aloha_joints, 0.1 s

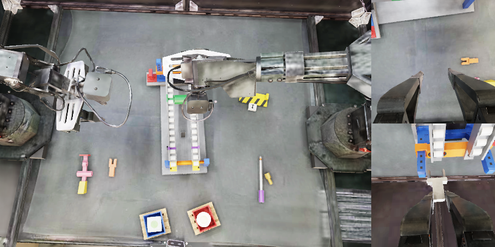R joints -3 16 -1 -38 74 -87, 155 -26 171, 59 5 -80, -8 100 0, 15. L joints 0 -29 44 2 52 -3, 2 188 173, 0 -40 -91, -100 -1 1, 35. Camera -209 -11 784, 29 0 -96, 3 -100 1
[-0.006, -0.502, 0.772, 0.035, 0.902, -0.052, 0.48, -0.053, 0.277, -0.014, -0.666, 1.288, -1.521, 0.21]

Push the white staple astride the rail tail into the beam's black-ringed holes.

[-0.006, -0.502, 0.772, 0.035, 0.902, -0.052, 0.48, -0.057, 0.296, -0.006, -0.675, 1.260, -1.494, 0.00]
